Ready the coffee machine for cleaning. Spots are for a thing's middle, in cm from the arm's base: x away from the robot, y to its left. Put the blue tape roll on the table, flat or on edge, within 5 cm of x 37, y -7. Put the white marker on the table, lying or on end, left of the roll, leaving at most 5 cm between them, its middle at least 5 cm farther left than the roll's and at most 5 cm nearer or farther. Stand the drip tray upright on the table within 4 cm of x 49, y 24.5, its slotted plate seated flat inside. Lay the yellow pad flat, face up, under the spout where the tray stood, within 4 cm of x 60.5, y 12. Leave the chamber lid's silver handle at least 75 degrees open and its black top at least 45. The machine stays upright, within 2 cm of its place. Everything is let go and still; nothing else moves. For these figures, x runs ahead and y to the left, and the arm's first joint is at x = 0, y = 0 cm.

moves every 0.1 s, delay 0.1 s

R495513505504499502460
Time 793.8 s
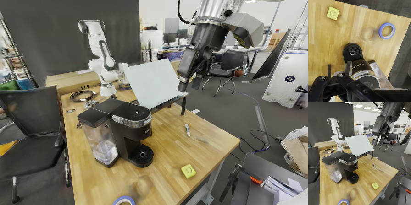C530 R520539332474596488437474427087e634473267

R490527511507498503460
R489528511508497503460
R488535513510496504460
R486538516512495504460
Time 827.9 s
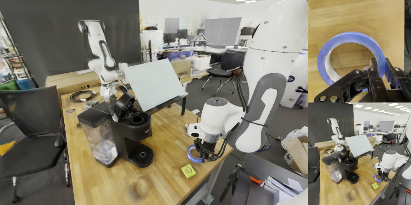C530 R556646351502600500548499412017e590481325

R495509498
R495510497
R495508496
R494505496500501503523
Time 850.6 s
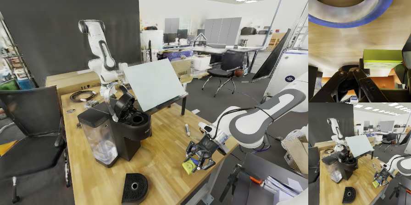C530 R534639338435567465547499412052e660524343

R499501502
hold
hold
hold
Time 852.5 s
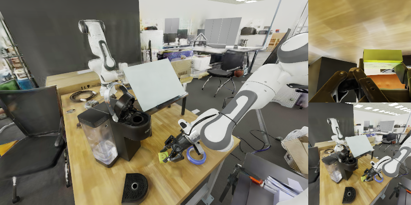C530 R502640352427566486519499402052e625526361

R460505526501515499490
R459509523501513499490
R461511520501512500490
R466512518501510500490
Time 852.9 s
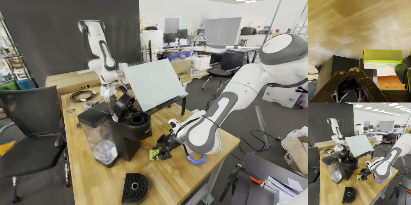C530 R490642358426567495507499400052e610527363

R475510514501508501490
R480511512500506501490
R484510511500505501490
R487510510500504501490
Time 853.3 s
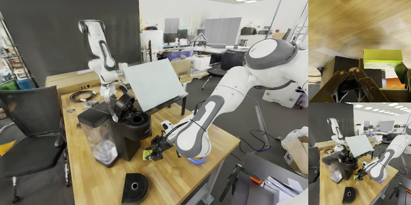C530 R482645359426568498502500400052e599529363

R488508509500504501490
R489507508501503501490
R491505507501503501490
R492505506
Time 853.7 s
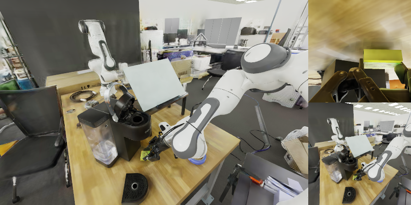C530 R479648360426567499501499400052e597533363

R492505506
R492505506
R493503506
R495502506501503500520
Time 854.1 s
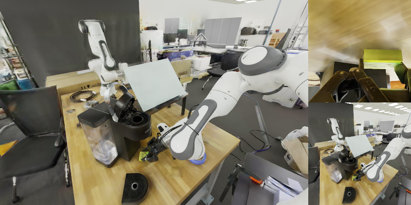C530 R477649360426567499501499400052e595534363

R498501506501502500521
R499501506501502500521e498503500
R500501506501502500513
R500500505
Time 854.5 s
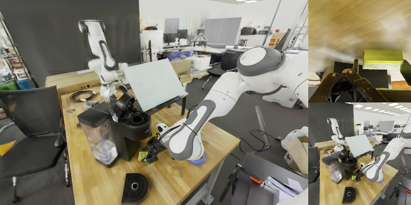C530 R476650361426567499500499400070e594535363

R499499504
R498498502
R498499501
hold
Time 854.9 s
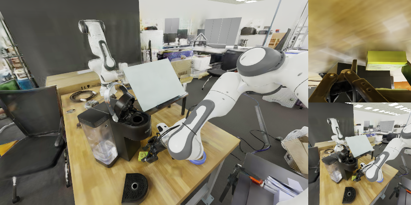C530 R476650362426568501499500400072e594535363

hold
hold
hold
hold
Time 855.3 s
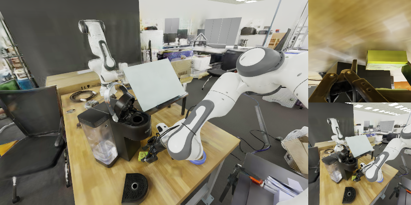C530 R476650362426567501499500400072e594535363

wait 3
R511491500
R521482500
R534474502498502499476
R545468503498504498476
R551468506495510494479
R553471508492515491489
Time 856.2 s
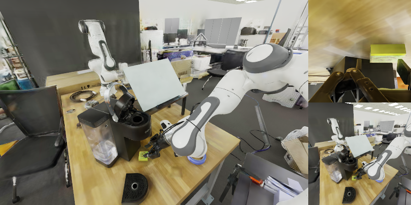C530 R481645365425566504495499400054e600532363

R551475510489519488500
R548477513488522488500
R547480517488523487500
R547483520488524487500
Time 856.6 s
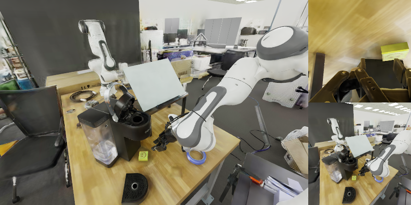C530 R493640371432573511476491403048e604520360

R546486522488524487500
R545487522487524487500
R543488522486524487500
R544488524487524487500
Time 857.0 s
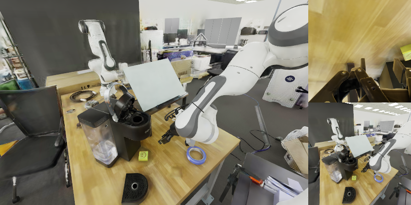C530 R504637379443580517452485414048e602507354

R544487526487524487500
R542486528488525488500
R540484530488525488500
R538482530488526489500
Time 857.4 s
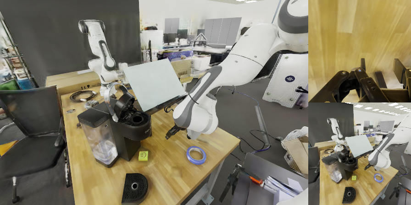C530 R517637386458589518432482429048e595496344

R535480530488526490500
R533478530488527491500
R533478529488527491500
R534481528488528491500
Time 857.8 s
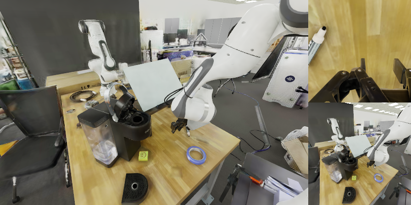C530 R528636396473595517416485449048e583488332

R535484527488527491500
R537487526488527490500
R528490519490521493500
R526491518491519493500
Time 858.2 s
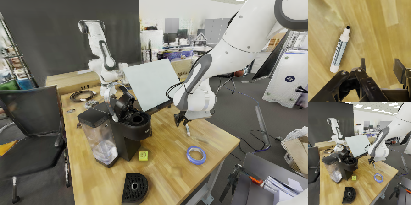C530 R537632404485598512405489471048e577486325

R524494516491518493500
R524495515492517493500
R520497513493514494500
R517498511494513494500
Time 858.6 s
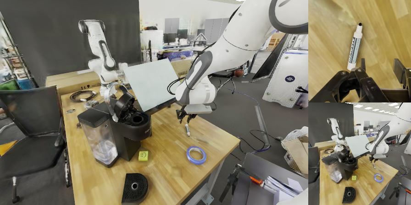C530 R543630409491599508401492486048e576486325

R516498510494512494500
R515498509495511494500
R515497509495510495500
R515497508495510495500
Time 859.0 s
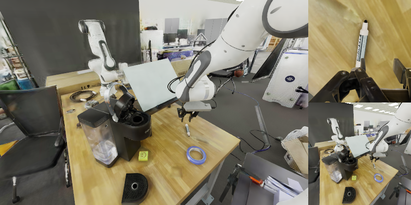C530 R545630411495600505400495494048e575488326

R515496507495509495500
R515496507495509495500
R513496506496508495500
R511497504497507496500
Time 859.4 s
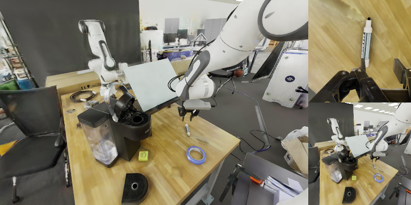C530 R548630413497600502400497500048e574489327

R509497502497505496500
R509497500497505496500
R509497500497504497500
R509496500498504497500
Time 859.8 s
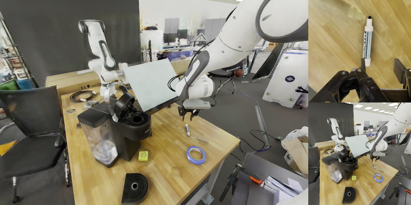C530 R548630414498600501400498501048e574489327

R507496501498504497500
R505497500499503498500
R501498499
hold
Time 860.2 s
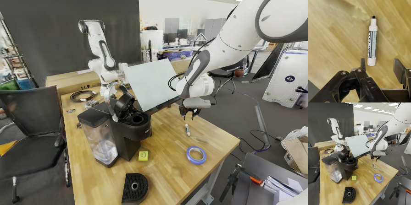C530 R550629414500600500400500505048e574489327

hold
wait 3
R502514497
R503528495
R503542494
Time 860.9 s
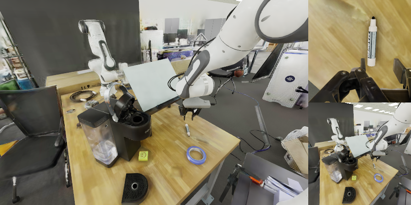C530 R550630414501600499400501505048e574490328

R502551495
R500550498
R499546501502499503500
R498535504502499503500
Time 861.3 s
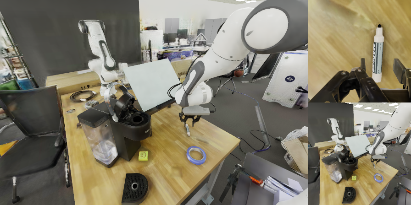C530 R552642411503600498400503506048e570495331

R496527507502498504500
R495517509502498504500
R495511509502498504500
R495506508503499504500
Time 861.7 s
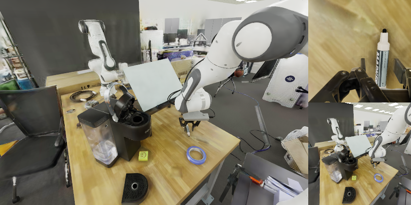C530 R552650410503600498400504506048e569499335

R495504507503499504500
R495504506502499504460
R496504505502499504460
R498504505502499503460
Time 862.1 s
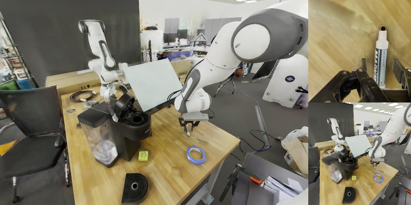C530 R551650411502600499400502506040e569500335

R499503504501499502465
R499502502501499501475
R499501500500499500483
R499501499500500500483
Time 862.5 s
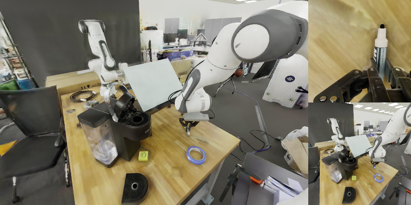C530 R551651412500600500400500505018e570501337

R500501499500500499483
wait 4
R500497499
R500493499
R500484499
R501476500
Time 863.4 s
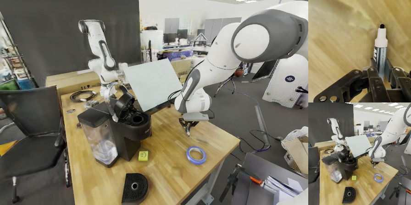C530 R551651412500600500400500504018e569500336

R503467500
R504459498
R504458495
R505460492497502500490
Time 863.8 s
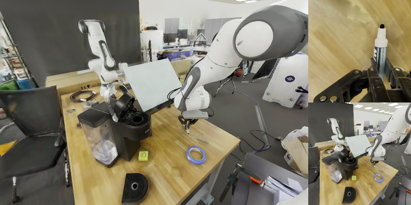C530 R549646415500600502400500503018e570499335

R507470489497502500490
R508478487497502499490
R509485487497502499490
R508488487497502498490
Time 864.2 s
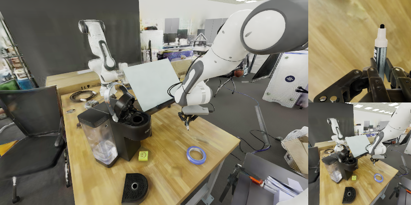C530 R549641415499600502400498503018e571495332

R508488488497502498490
R507488489498502498490
R505488491
R503490493
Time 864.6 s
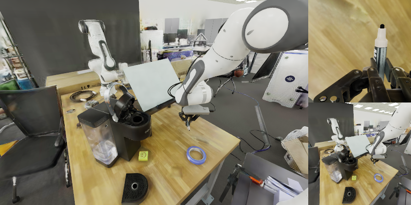C530 R550640414500600501400500504018e572494331

R502494495
R501498498
hold
R500503501
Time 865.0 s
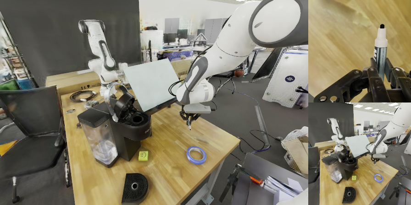C530 R551637412500600500400500505018e573492330

R500503502
R499503503
R499503503
R499503503
R499503503
R499503503
R499502503
R499502503
R499502503
R499501504
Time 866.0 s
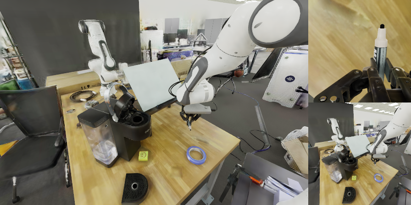C530 R551637411501600500400501505018e573492330

R499501503
R499500502
hold
hold
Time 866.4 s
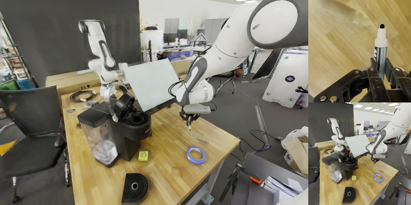C530 R551638412501600500400501505018e573492330

hold
R497500488500496501490
R494499476500493501490
R490499462500489501490
R488497450500486501490
R490493448500486501490
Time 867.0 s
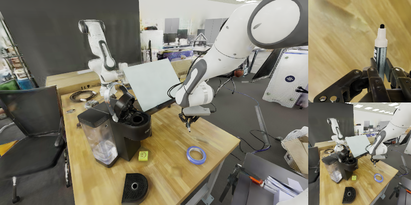C530 R549639408501600500400501500018e572492329

R491490445499485502490
R492488444499485502490
R493488444499485502490
R493488443500484502490
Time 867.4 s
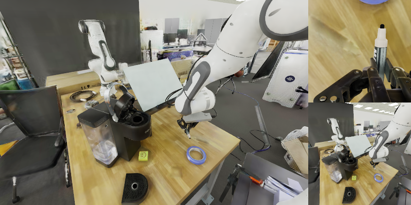C530 R545640395502600500401502488018e572488324

R492489442500484502490
R493489442500484502490
R493490442500484502490
R494489443500484502490
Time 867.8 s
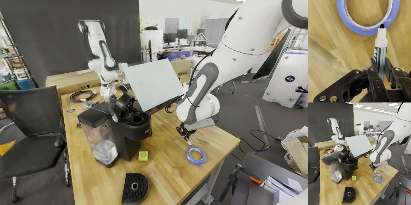C530 R541639381501600500403501474018e573484318

R494489444500484502490
R494490444499484501490
R494491444499484501490
R494493446500485502490
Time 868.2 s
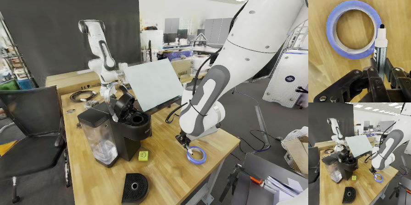C530 R537639366501600500408501461018e574481313

R495501449500486502490
R497507455500488502490
R499511462500489501490
R502510473500492501490
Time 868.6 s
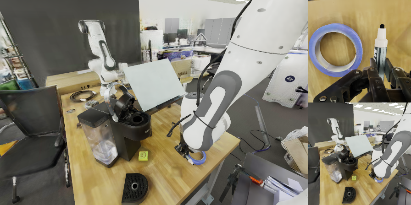C530 R533641352500600500413500450018e574480309

R503513483500494500490
R505515490500496500490
R505516493
R505516495
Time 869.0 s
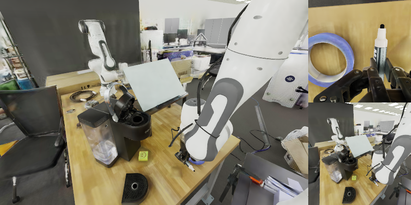C530 R533644347500600500416500447018e571481309

R504514496
R503511498
R502510500
R502510501
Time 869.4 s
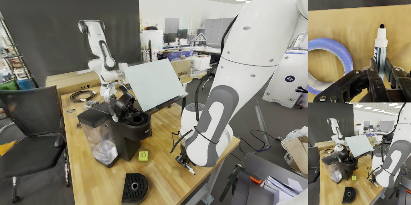C530 R533648346501600500416501446018e568484311

R502510501
R502508501
R502506501499499501519
R501503501499499501519
